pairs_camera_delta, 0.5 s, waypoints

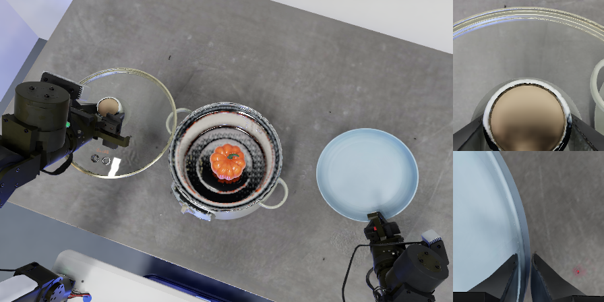R 314 138 683, 19 -53 82, 46 79 40, 6. L -219 -71 613, 25 -38 89, 92 37 -11, 46. Camera 793, 1 -29 -96

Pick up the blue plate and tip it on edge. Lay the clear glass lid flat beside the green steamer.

R: position x=+16 y=-29 z=-47 rotation rx=+15.4 ry=+17.6 rz=-21.7 grip=-6 | L: position x=-94 y=-3 z=+77 rotation rx=+1.6 ry=-3.3 rz=-12.9 grip=-46
